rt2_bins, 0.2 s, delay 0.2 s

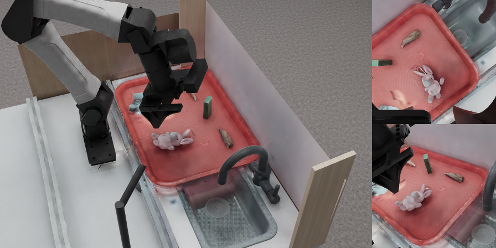R 157 -74 119, 26 -17 -95, -55 -84 0, 72. Camera -11 -872 904, 20 68 -71, 96 -28 0

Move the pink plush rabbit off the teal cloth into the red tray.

0 128 129 128 128 128 128 7
